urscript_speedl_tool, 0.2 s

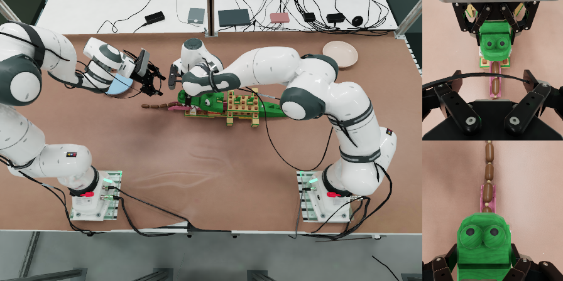R -134 986 690, -17 99 0, 6 1 100, 75. L -245 913 706, 72 69 -6, -8 0 -100, 88. Camera 1087, -2 91 42, 100 2 0

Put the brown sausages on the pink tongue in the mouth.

speedl(in_tool([0.005, 0.002, 0.040, 0.01, -0.26, -0.02]), a=5) # right
rq_move(0) # right
speedl(in_tool([0.000, 0.000, 0.000, 0.00, 0.00, 0.00]), a=5) # left
rq_move(0) # left
